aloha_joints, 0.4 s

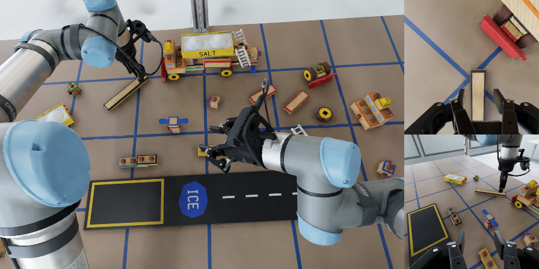R joints 95 -88 138 -182 -48 -38, 440 -17 216, 41 71 -57, 87 -50 0, 51. L joints -90 -136 -66 -67 90 45, 770 237 50, 0 0 -100, -72 -69 0, 53. Camera 197 -27 807, 40 4 -92, -3 -100 -6
[-1.576, -2.377, -1.160, -1.166, 1.572, 0.790, 0.61, 1.664, -1.539, 2.416, -3.168, -0.831, -0.669, 0.58]

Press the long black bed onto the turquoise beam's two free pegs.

[-1.576, -2.392, -1.173, -1.137, 1.572, 0.790, 0.60, 1.664, -1.539, 2.416, -3.168, -0.831, -0.669, 0.58]
